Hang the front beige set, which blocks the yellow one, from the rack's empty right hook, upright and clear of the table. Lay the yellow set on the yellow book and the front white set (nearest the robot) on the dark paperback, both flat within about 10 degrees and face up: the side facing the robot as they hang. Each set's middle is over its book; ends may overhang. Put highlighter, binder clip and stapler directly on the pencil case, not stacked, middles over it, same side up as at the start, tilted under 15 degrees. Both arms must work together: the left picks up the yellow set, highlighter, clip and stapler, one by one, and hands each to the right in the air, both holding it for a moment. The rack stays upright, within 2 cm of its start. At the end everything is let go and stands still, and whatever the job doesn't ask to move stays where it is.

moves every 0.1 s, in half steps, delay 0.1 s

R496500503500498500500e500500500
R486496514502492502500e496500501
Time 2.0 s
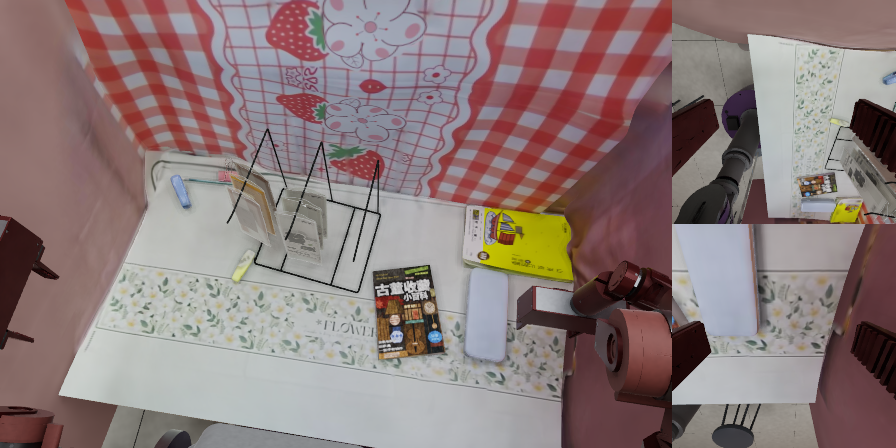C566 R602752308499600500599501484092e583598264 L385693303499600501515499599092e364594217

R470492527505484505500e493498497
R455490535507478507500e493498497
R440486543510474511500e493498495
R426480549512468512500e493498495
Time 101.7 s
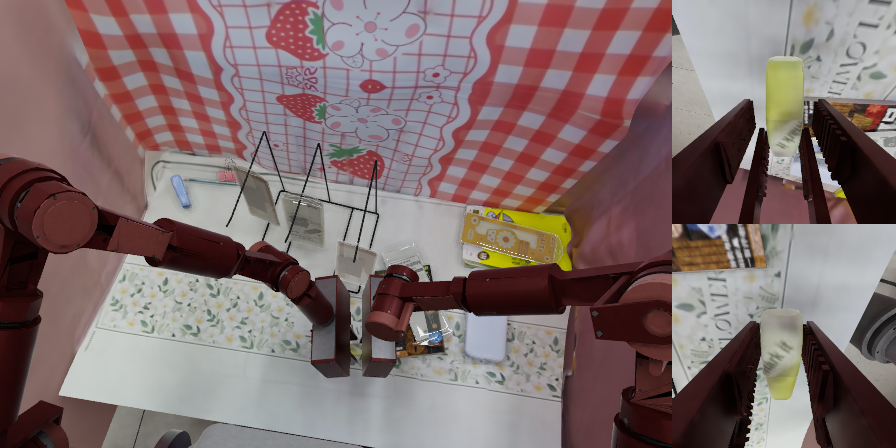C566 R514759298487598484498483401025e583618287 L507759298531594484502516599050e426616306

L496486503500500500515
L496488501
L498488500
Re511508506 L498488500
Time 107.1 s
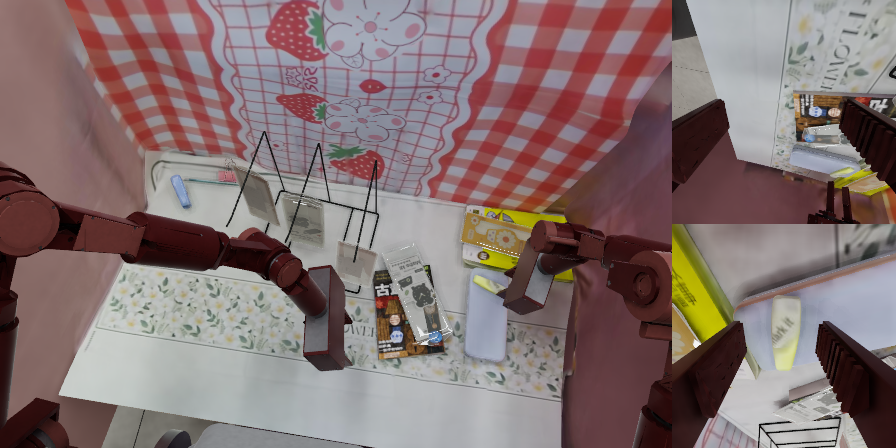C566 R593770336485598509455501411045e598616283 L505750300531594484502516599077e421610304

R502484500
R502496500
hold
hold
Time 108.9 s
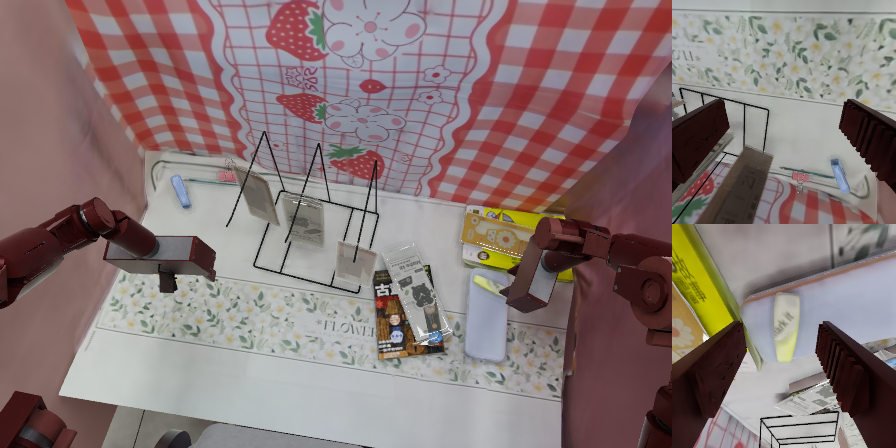C566 R593767336485598509455501411045e598614281 L427736331519598506402519501077e414592269

L439452527508450485500e488490459
L466470515505472491500e492494473
L489490506502490498500e497498490
hold
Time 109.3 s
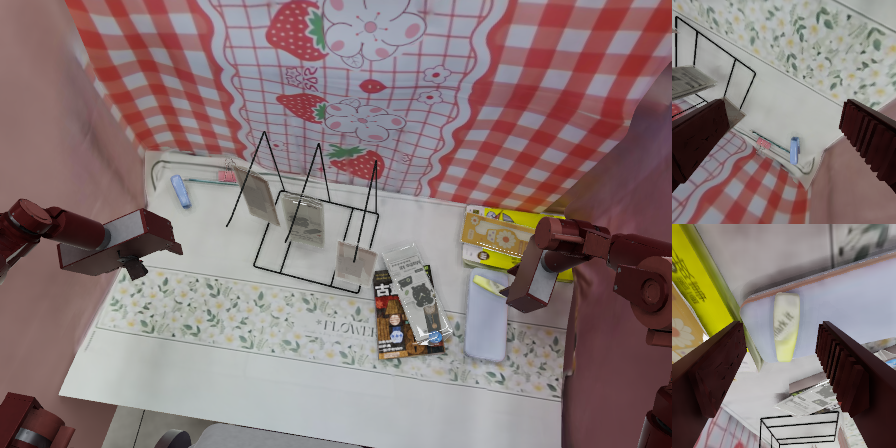C566 R593767336485598509455501411045e598614281 L416728336524596517408528472077e411589261

hold
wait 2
L495502509e503502508
L487508536503500506500e513508530
L477516574506502513500e525518557
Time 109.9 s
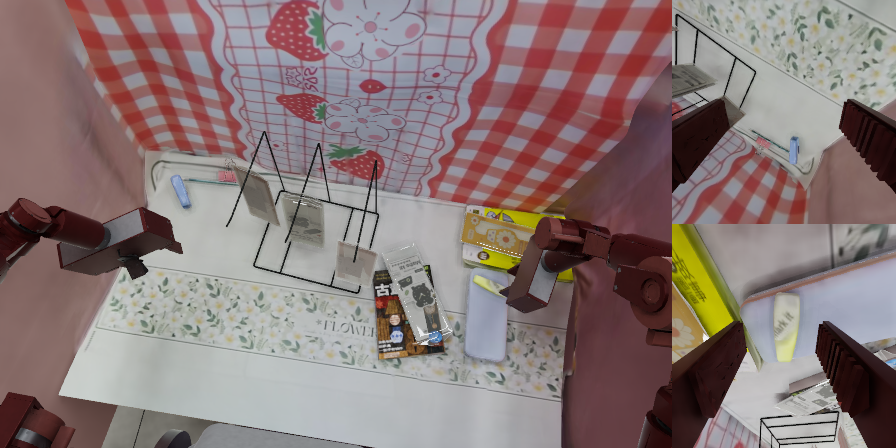C566 R593767336485598509455501411045e598614281 L415728338523596517408528471077e412590263

L469528606507502517500e535532586
L470540626507504519500e544548607
L478554641507510521500e550564616
L494568647509514521500e552580620
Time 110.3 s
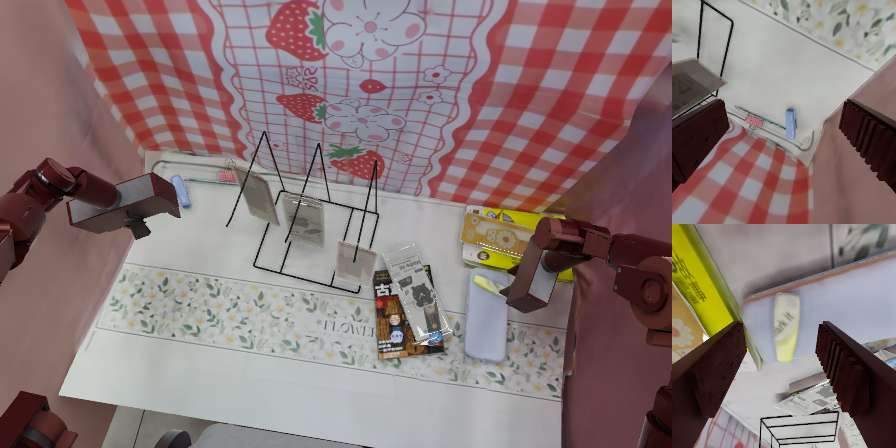C566 R593767336485598509455501411045e598614281 L410734362511597523405517475077e419598281

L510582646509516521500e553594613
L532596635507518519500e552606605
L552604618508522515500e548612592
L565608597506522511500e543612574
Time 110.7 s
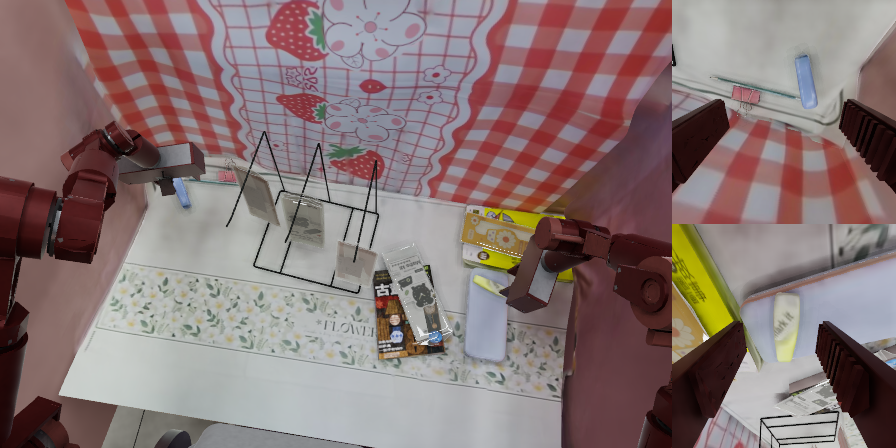C566 R593767336485598509455501411045e598614281 L414752394501596529401504489077e430618304

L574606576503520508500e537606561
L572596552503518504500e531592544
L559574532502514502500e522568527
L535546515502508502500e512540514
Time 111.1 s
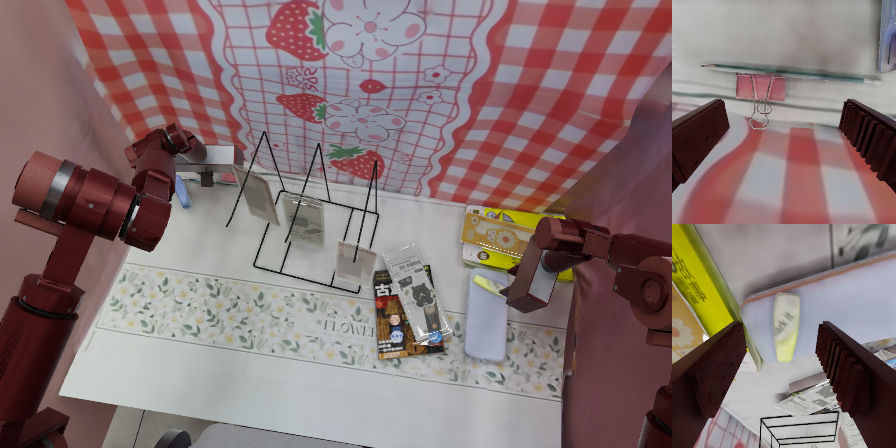C566 R593767336485598509455501411045e598614281 L428772409501595533400500503077e437638316

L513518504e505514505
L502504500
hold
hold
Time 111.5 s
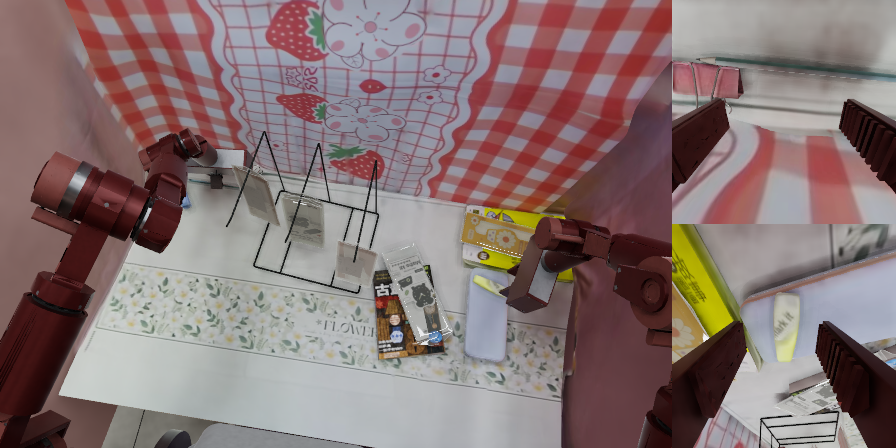C566 R593767336485598509455501411045e598614281 L431776410501594533400499505077e439643317

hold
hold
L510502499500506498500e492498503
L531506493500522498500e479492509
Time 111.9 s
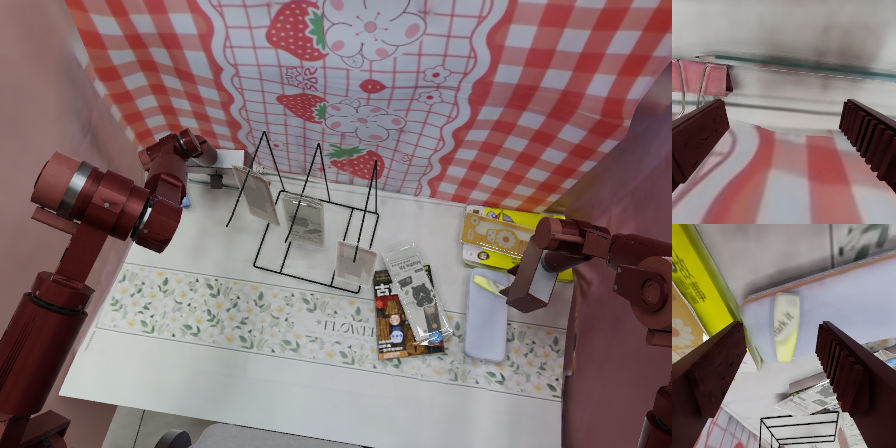C566 R593767336485598509455501411045e598614281 L432776410501594533400499506077e438642318

L553508490501536496500e468486513
L568502492503540493500e460482516
L562494497505536495500e462484514
L540492498504524497500e473490508
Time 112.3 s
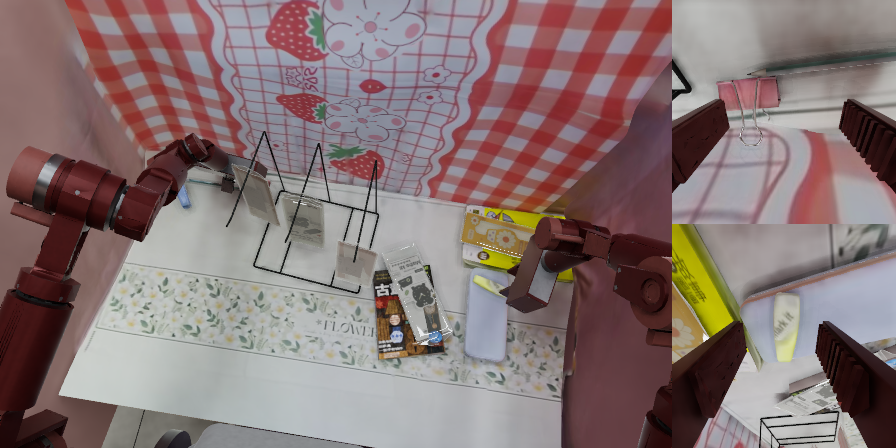C566 R593767336485598509455501411045e598614281 L444777408513594533405502533077e432640320

L514496502502508498500e488496504
hold
hold
hold
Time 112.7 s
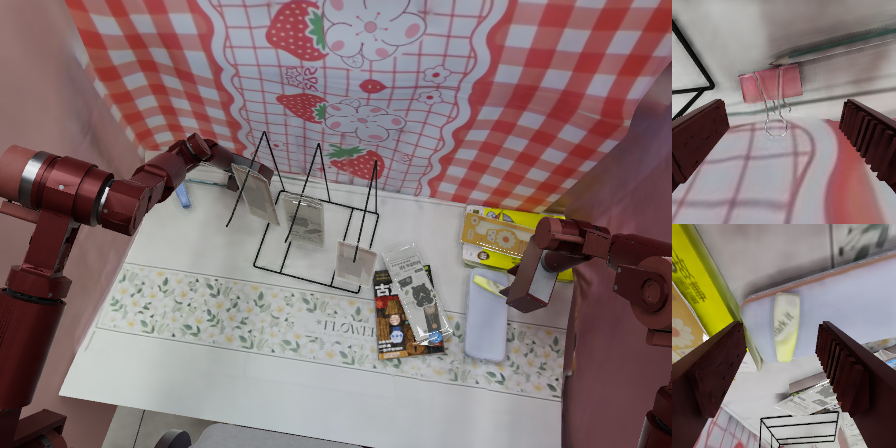C566 R593767336485598509455501411045e598614281 L447776409516593533408502540077e429639321

hold
L502508502500500500515
L503516504500500500515
L500522502
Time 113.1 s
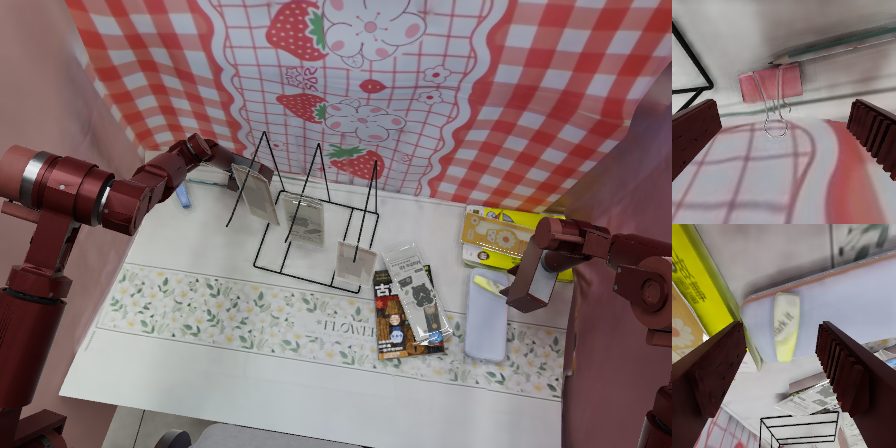C566 R593767336485598509455501411045e598614281 L447777409516593533408502540090e429639321

L500522502
L502522500
L502522500
L500522502e482512515
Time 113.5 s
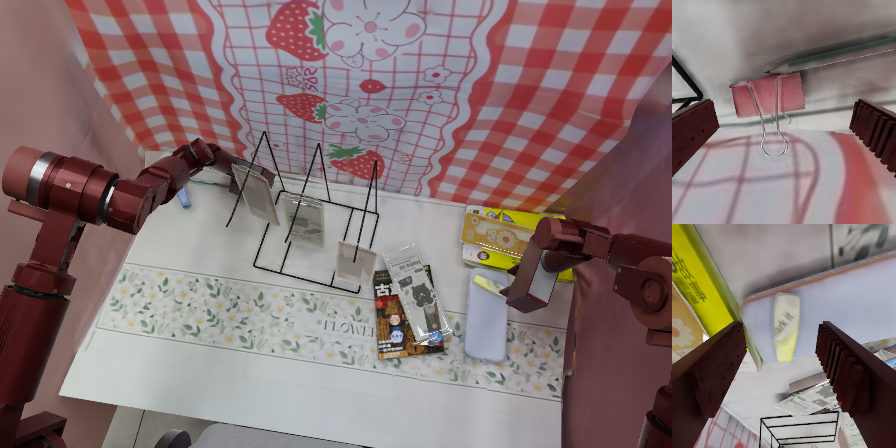C566 R593767336485598509455501411045e598614281 L447781409516593533408502539092e429642323

L500522502e482512515
L498512500500500500494
L500502500500500500494
L500500500500500500489
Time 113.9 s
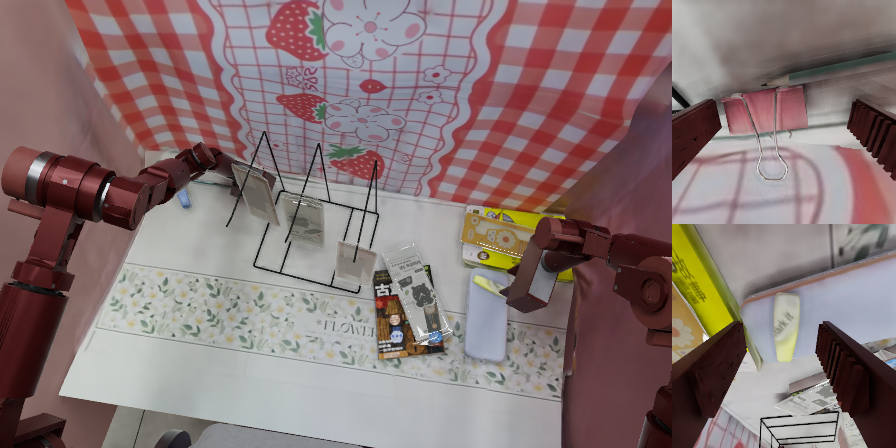C566 R593767336485598509455501411045e598614281 L448785409516593533408502539088e427645325

L500500500500500500489
L500500500500500500489
L500500500500500500489
L500500500500500500489
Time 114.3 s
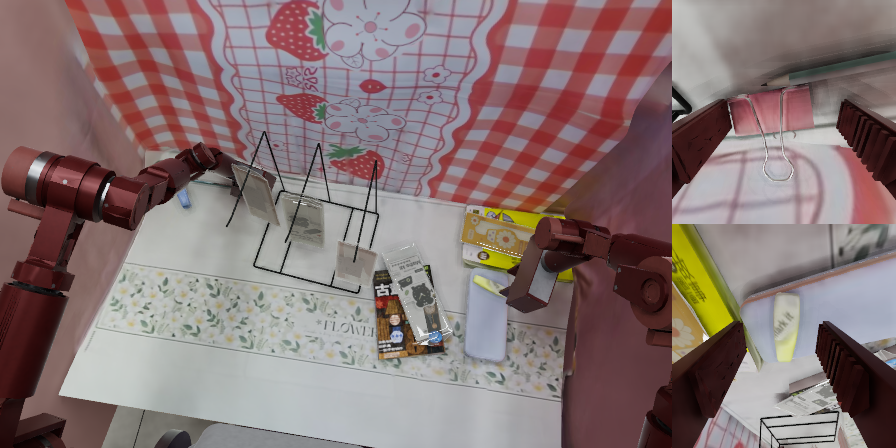C566 R593767336485598509455501411045e598614281 L448785409516593533408502539071e427645325

L500502500500500500489
L500500500500500500489
L500500500500500500489
L500500500500500500489
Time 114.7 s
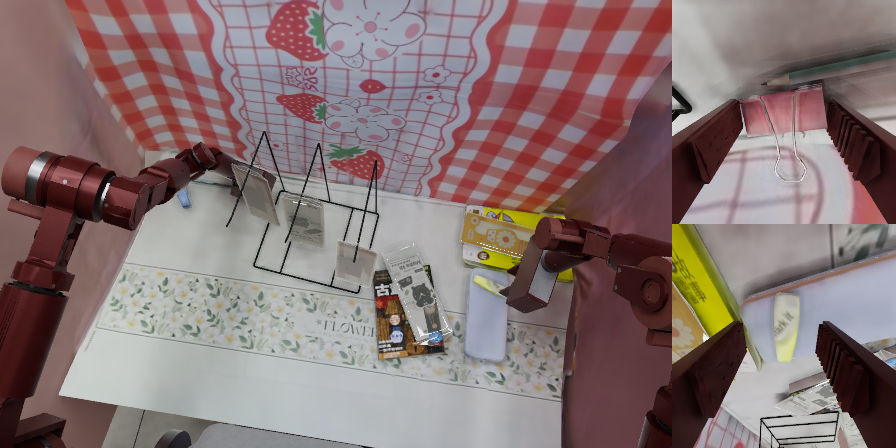C566 R593767336485598509455501411045e598614281 L448785410516593533408502539056e427645325

L500500500500500500489
L500500500500500500494
L500500500500500500494
L498490500500500500494
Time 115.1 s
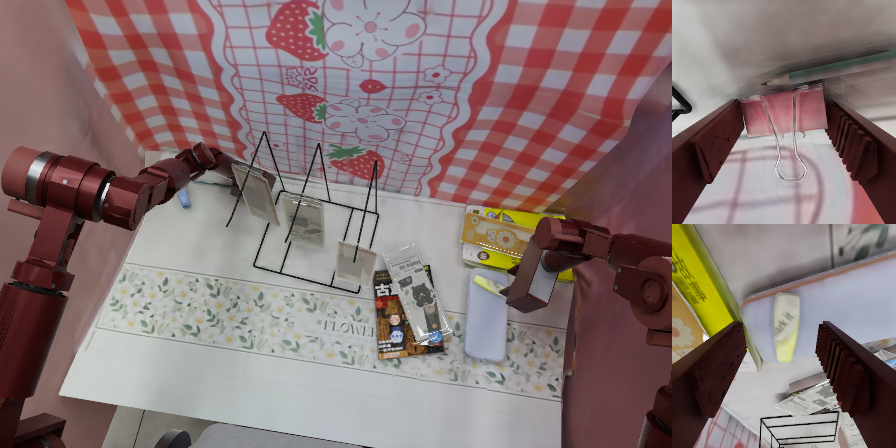C566 R593767336485598509455501411045e598614281 L448785410516593533408502539055e427644325

L495480497500500500504
L490478498498498500500
L484482498496498501500
L482484499496498501500
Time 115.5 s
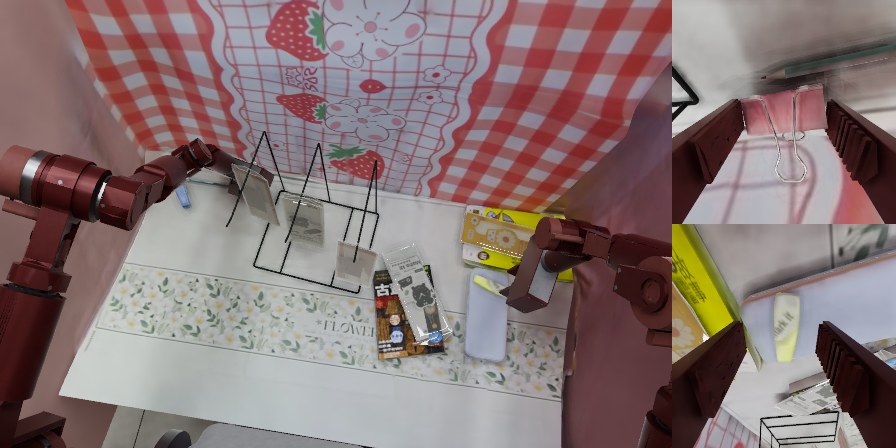C566 R593767336485598509455501411045e598614281 L446781409516593532408503539055e427642324

L482484499494496501500
L482484499494496501500
L482484499e482488501
L482484499496498501500e480486501
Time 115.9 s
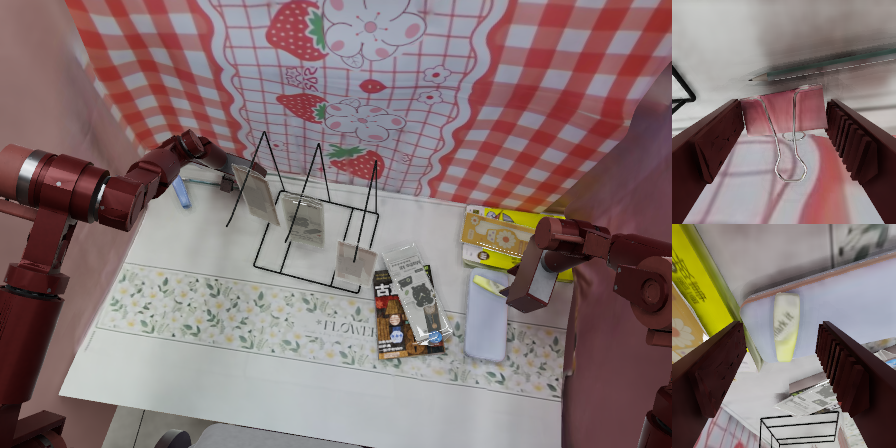C566 R593767336485598509455501411045e598614281 L442778408515595529407504536055e427640323

L480482499494496501500
L481484497494498501500
L480484499496498501500
L482484499496496501500
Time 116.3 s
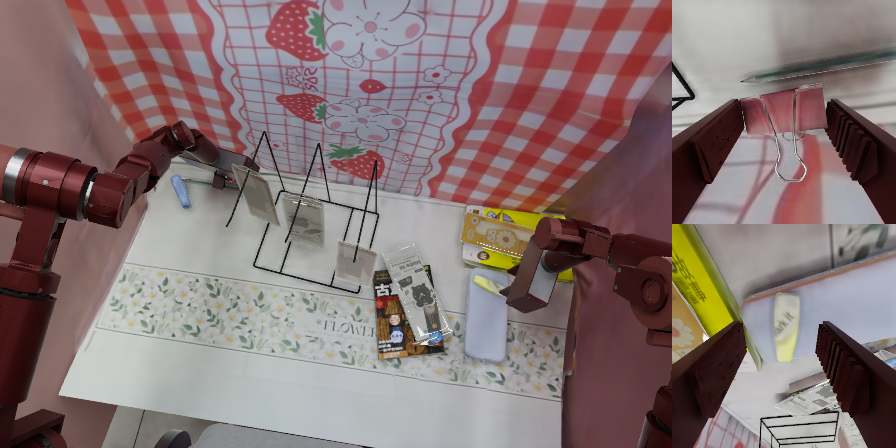C566 R593767336485598509455501411045e598614281 L438775408514596525406505535055e424638323

L482484499494496501500
L482484499
L482484499496498501500e484490500
L482484499494496501500
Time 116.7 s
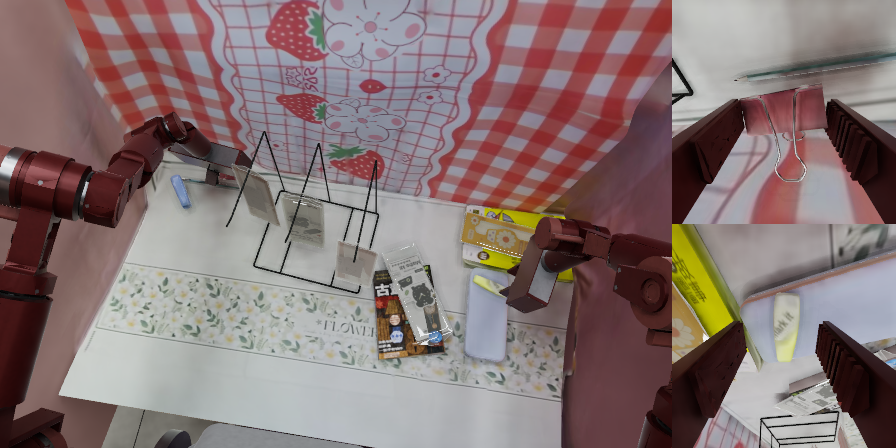C566 R593767336485598509455501411045e598614281 L434772407513597522405505532055e423637322

L480484499494498501500
L482484499496498501500
L482484499496496499500
L490490499
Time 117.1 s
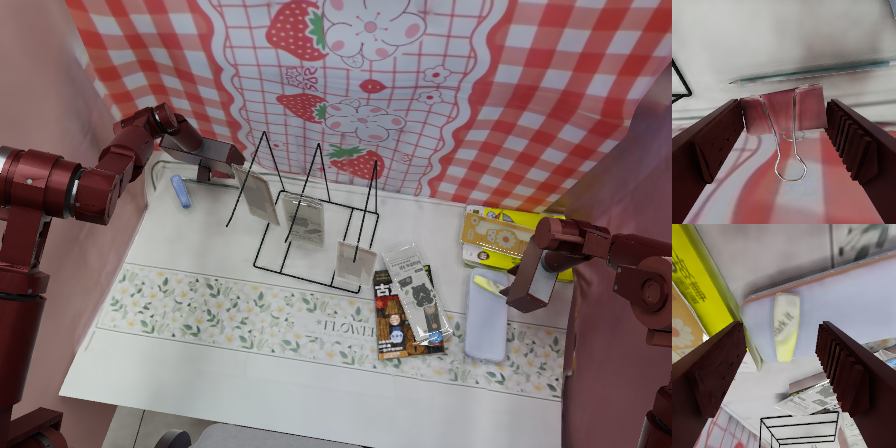C566 R593767336485598509455501411045e598614281 L430768407512597519405506530055e421635322

L496498501
hold
hold
L495492493e499492496
L483472470496502503500e491466483
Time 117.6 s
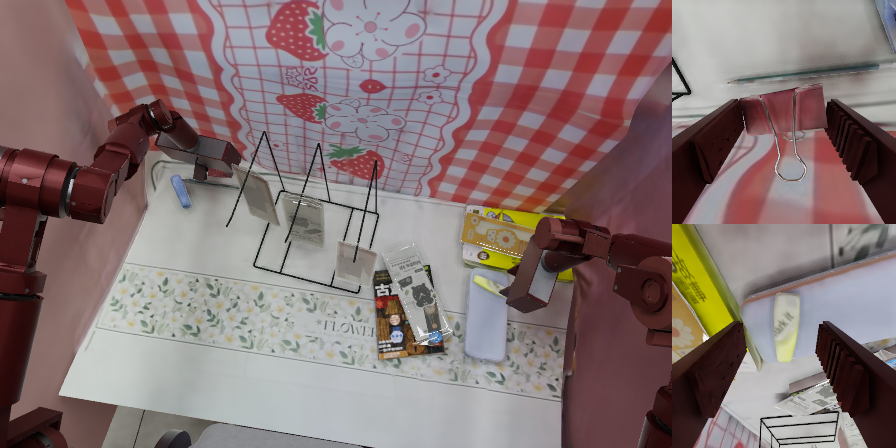C566 R593767336485598509455501411045e598614281 L429767407513598518405507529055e420633322

L471448440493504505500e477436465
L465426412490504503500e466412446
L467414386490508501500e457398428
L475410362488514502500e452392408
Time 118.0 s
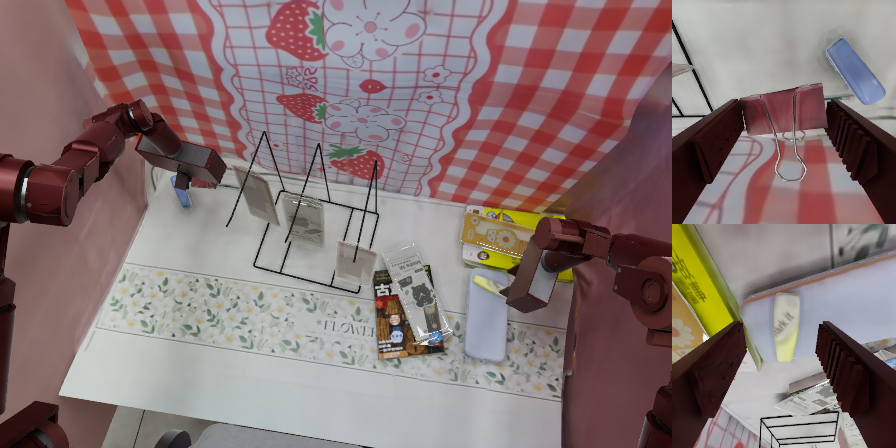C566 R593767336485598509455501411045e598614281 L422756391510599512405506532055e415620313

L488410348488518500500e448398396
L495416345490520499500e447408389
L500432350492522499500e449424390
L503446368494522501500e455442402
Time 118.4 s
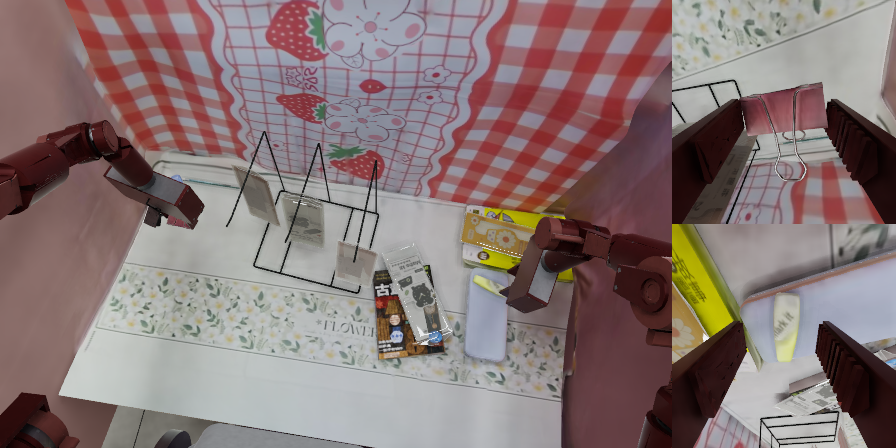C566 R593767336485598509455501411045e598614281 L419738358510599501411509544055e404600292

L503460396496518501500e466460422
L503476441498512500500e479478453
L501492480e494494485
hold
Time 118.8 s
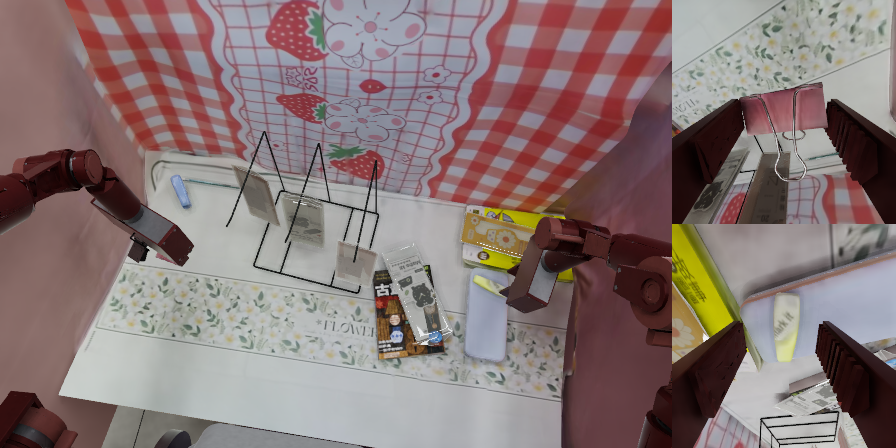C566 R593767336485598509455501411045e598614281 L420731339510599496416510554055e398592278

hold
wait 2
L512500498500502500500e502500502
L542500494498510502500e515502508
L579502484497522505500e532506513
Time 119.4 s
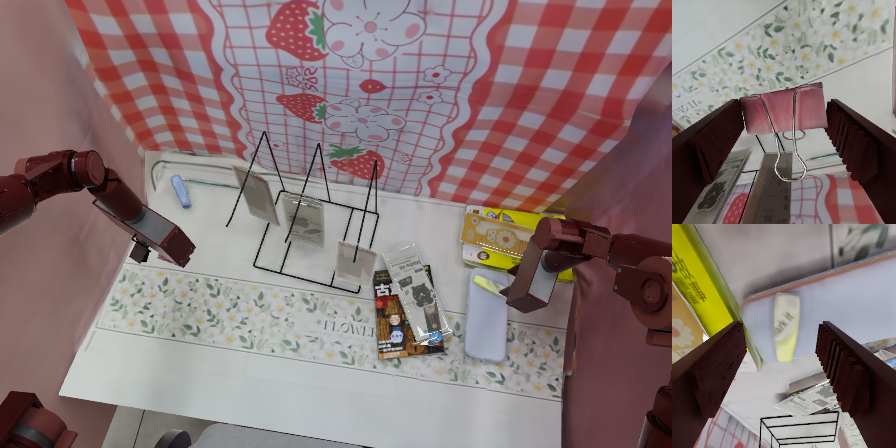C566 R593767336485598509455501411045e598614281 L422731339509599496417510555055e399592278

L613504471497532507500e545510518
L639506457495538509500e554512520
L657506440495544507500e560516523
L664504423497546505500e560518521
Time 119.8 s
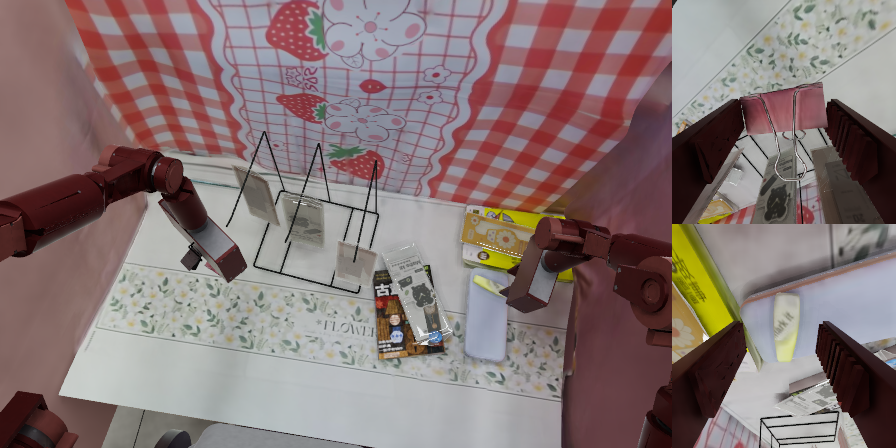C566 R593767336485598509455501411045e598614281 L449732331503600492433508574055e408594281

L663500411496542503500e558520520
L653496402496540499500e556522520
L635492401497536496500e547522517
L612490411497528496500e541520514
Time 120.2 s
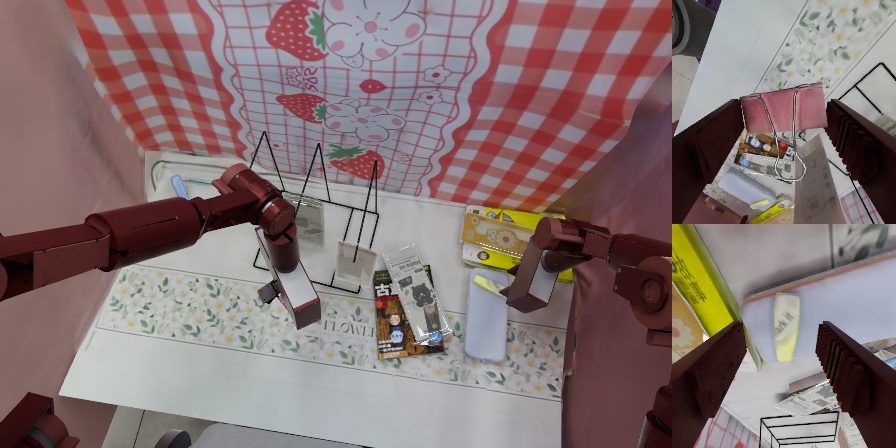C566 R593767336485598509455501411045e598614281 L483731312500599489459510591055e420598285

L584490429497520496500e532516511
L548494456500512498500e517510508
L516498484e507504503
L504500497
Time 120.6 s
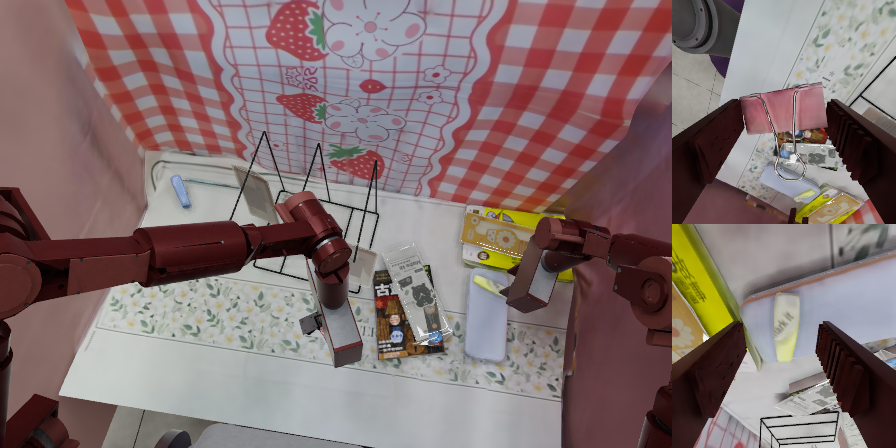C566 R593767336485598509455501411045e598614281 L498729299500599488471511595055e426601287

hold
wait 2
R456480501501492506500e494488489
R346424495503472522500e474460461
R232360467508446537500e449432429
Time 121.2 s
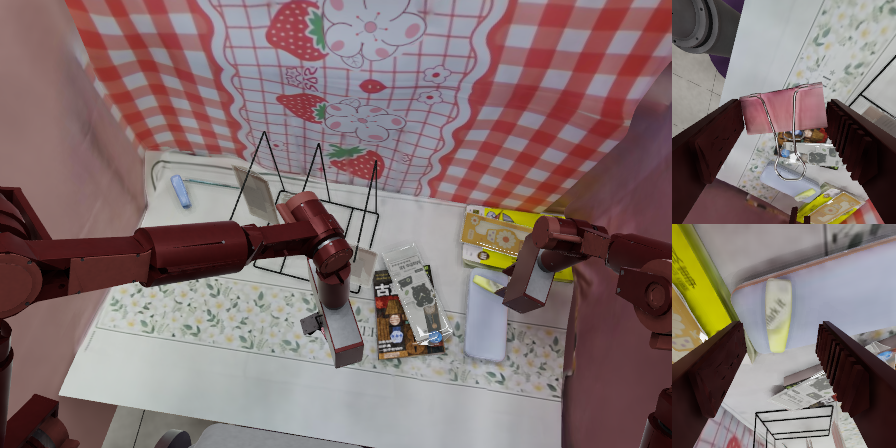C566 R584763335479598508460499408045e597612279 L499729299500599488472511595055e426601288

R322402474506464523500e464454449
R311388439506456523500e458454437
R232342372507426533500e438438406
R333400414505456519500e456462438
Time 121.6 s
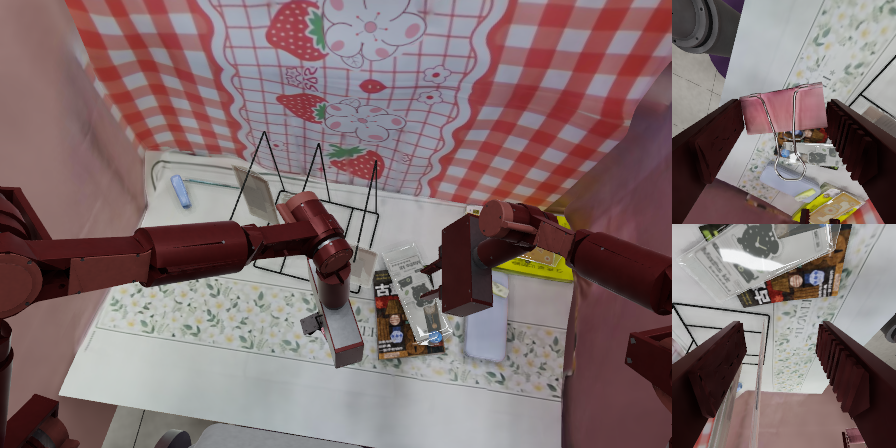C566 R535736323456590499499499400045e588601266 L499729299500599488471511595055e426601288

R386428416504466514500e466474446
R393434407504462514500e468476450
R446466451501482506500e482488474
R493496493
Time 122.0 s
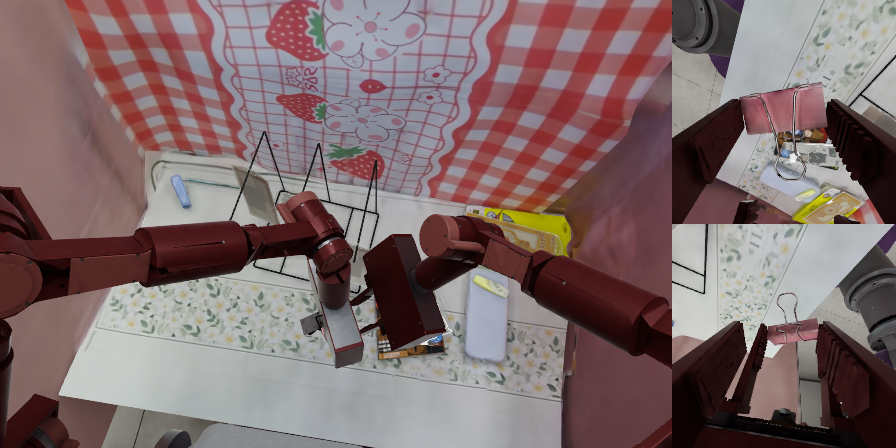C566 R508720304448585488527503404045e580594254 L499729299500599488471511595055e426601288

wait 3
R500506498
R498512498
R496512499
R498512498
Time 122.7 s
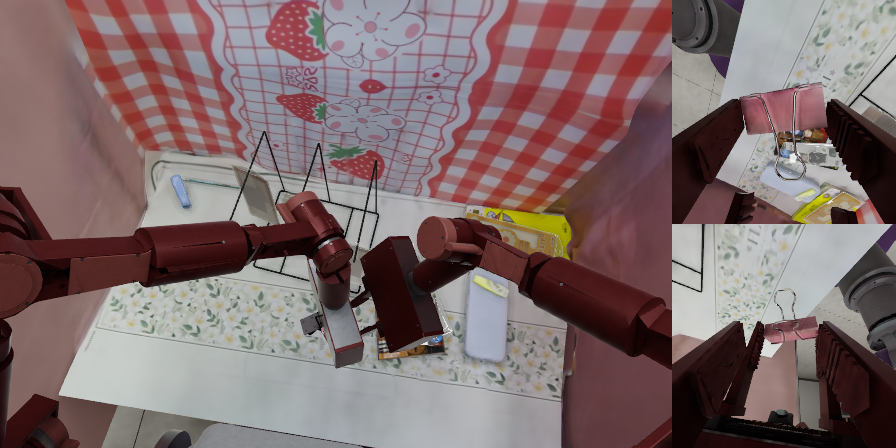C566 R508721304448585488527502404045e580594254 L499729299500599488471511595055e426601288

R498510498e514506512
R496508499e516506512
R494506499
R496506499
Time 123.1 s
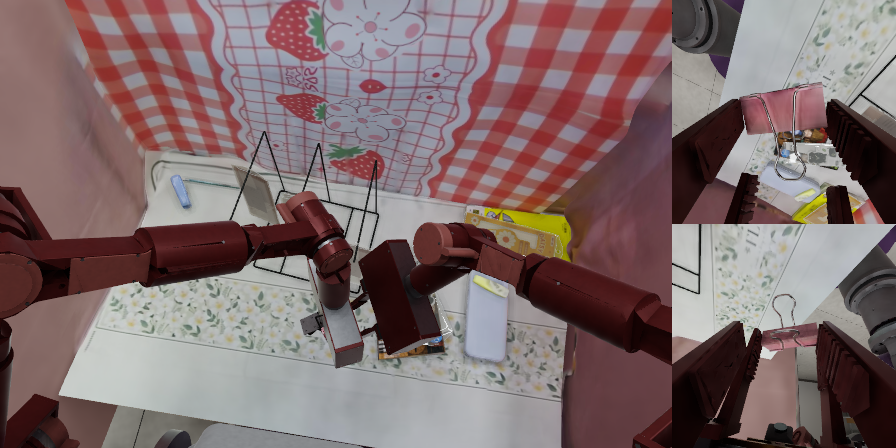C566 R507723303449585487527502404045e581595256 L499729299500599488471511595055e426601288

R496508499
R496506499
R498504498
R498504498e511504506
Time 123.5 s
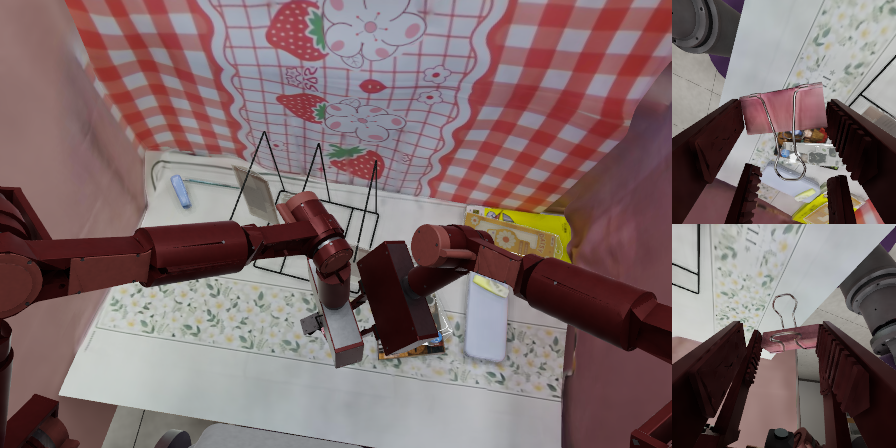C566 R507724303448585488527502404045e581596257 L499729299500599488471511595055e426601288

R498504500e513504508
R498504500
R498504498
R498504498
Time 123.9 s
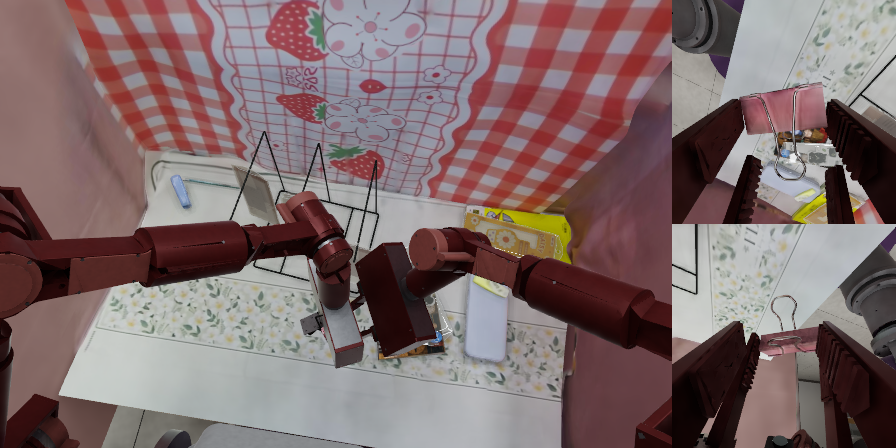C566 R506725303449585487527502404045e582597259 L499729299500599488471511595055e426601288

R496504501
R496504501
R498504498
R498504498
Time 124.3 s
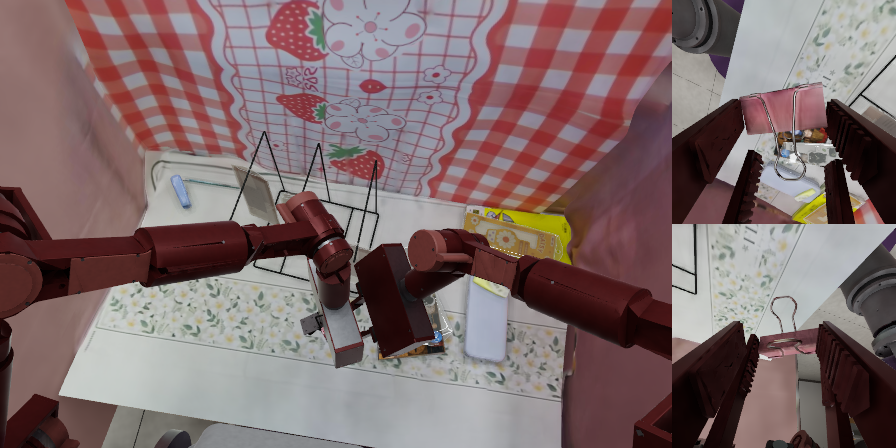C566 R506726303448585488527502404045e582597259 L499729299500599488471511595055e426601288

R498504500e511504508
R498504500e511506508
R498502500500500502494
R500500500500500500494
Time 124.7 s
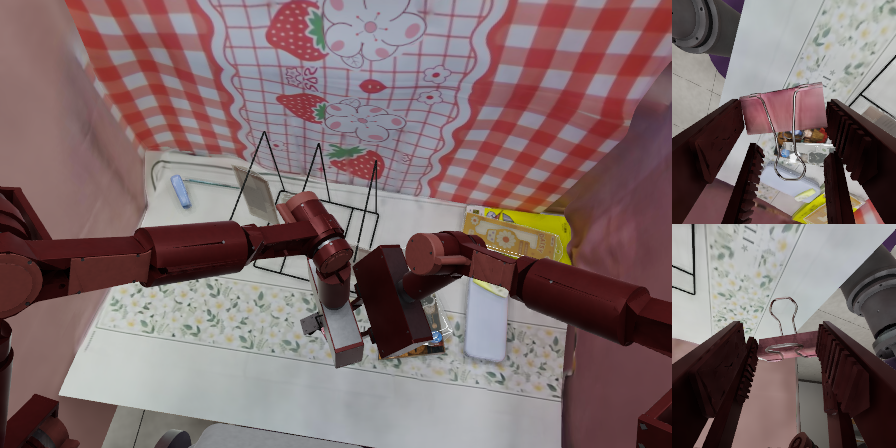C566 R505727303449585487527502404045e583598260 L499729299500599488471511595055e426601288

R500500500500500500489
R500500500500500500489
R500500500500500500489
R500500500500500500489
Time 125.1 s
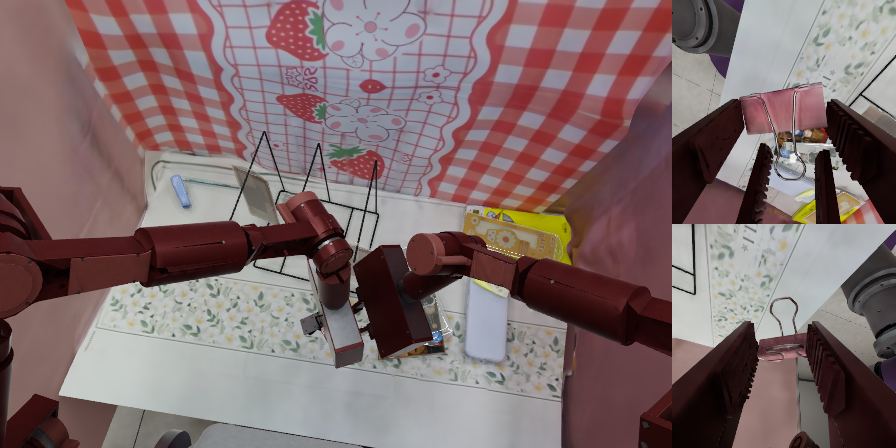C566 R505727303448585487527502404029e583598261 L499729299500599488471511595055e426601288

R500500500500500500489
R500500500500500500489
R500500500500500500489
R498500500500500500494
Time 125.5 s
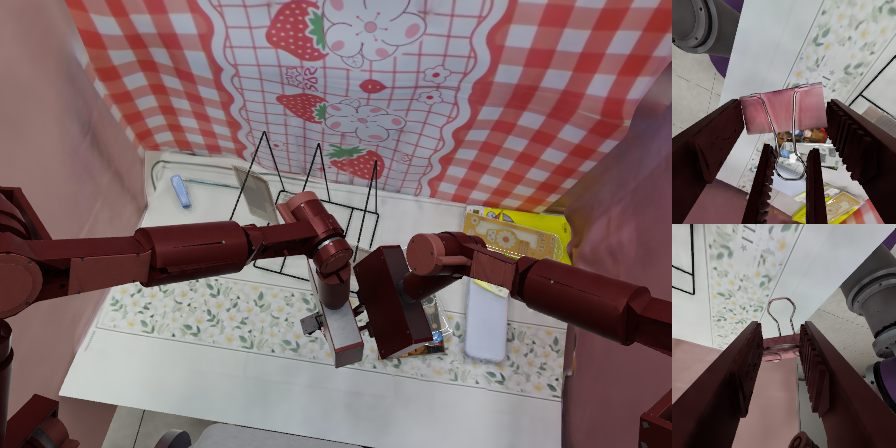C566 R505727302448585487527502404022e583598261 L499729299500599489471511595055e426601288

R500500500500500500494
R500500500500500500494
R500500500500500500504
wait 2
L498500500500500500514
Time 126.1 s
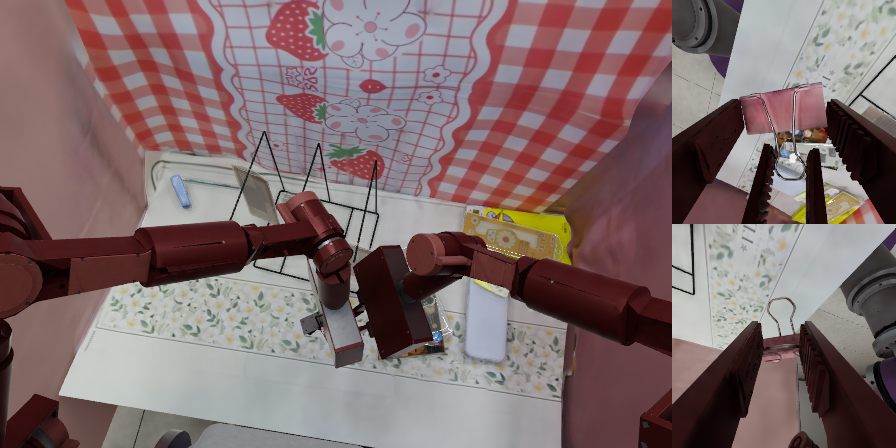C566 R505727302448585487527502404023e583598261 L499729299500599489471511595055e426601288

L500500500500500500513
hold
hold
hold
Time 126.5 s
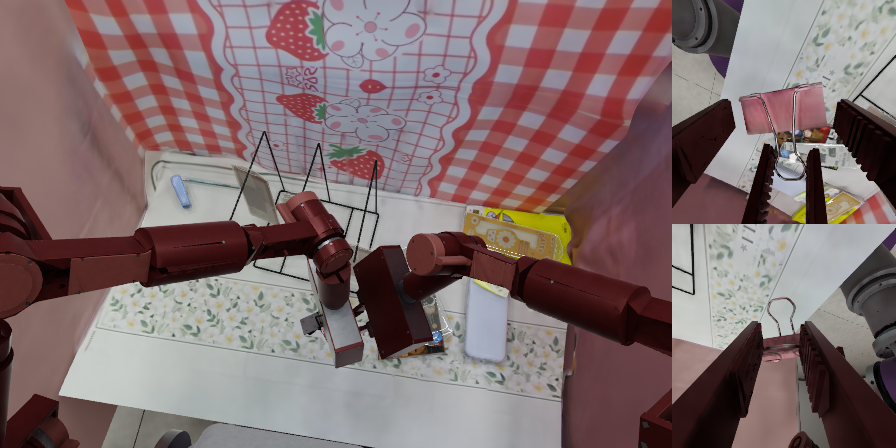C566 R505727302448585487527502404023e583598261 L499729299500599489471511595068e426601288

hold
L500488500
L498480502
L500486502
L500486502
L500482502e486500512
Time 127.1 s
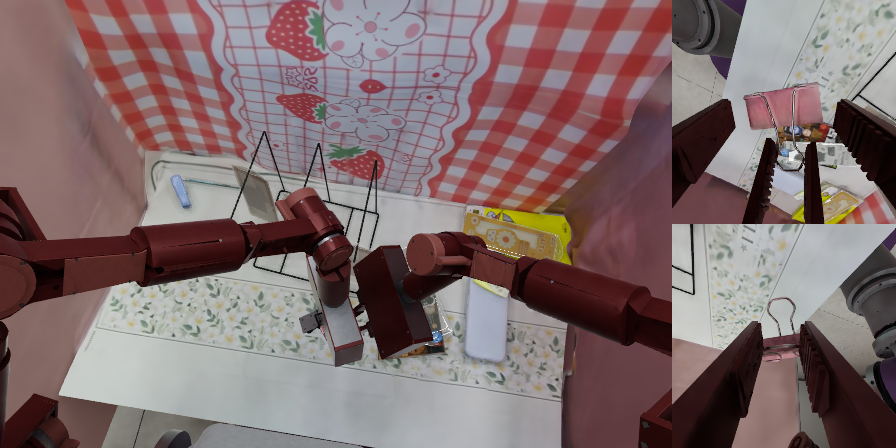C566 R505727302448585487527502404023e583598261 L498726299500599488471511595068e425601287

L500484502e486502514
L500486502
L500486502
L500488502
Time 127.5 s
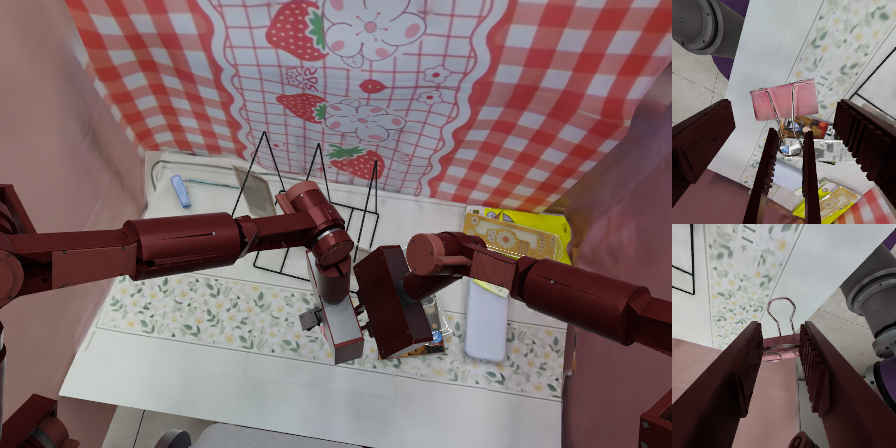C566 R505727302448585487527502404023e583598261 L498723300500599488472511595068e423600288

Re511504504 L500490502
R500494500e512500500 L500482502
R500486500 L500476502e487498508
R502484500 L500474502e485500508
